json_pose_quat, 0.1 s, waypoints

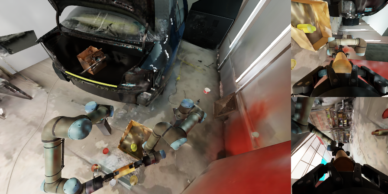R -491 110 494, -28 95 12, -8 10 -99, 61. L -522 201 505, 33 -94 -14, 9 -11 99, 60. Camera -578 33 1508, 63 -8 -77, -7 -100 4
{"right": {"position": [-0.491, 0.110, 0.494], "rotation": [0.736, -0.660, -0.079, 0.126], "gripper": 0.061}, "left": {"position": [-0.522, 0.201, 0.505], "rotation": [0.650, 0.740, 0.142, 0.095], "gripper": 0.060}}

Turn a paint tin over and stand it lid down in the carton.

{"right": {"position": [-0.491, 0.110, 0.493], "rotation": [0.736, -0.660, -0.078, 0.125], "gripper": 0.087}, "left": {"position": [-0.522, 0.201, 0.504], "rotation": [0.650, 0.740, 0.144, 0.096], "gripper": 0.020}}
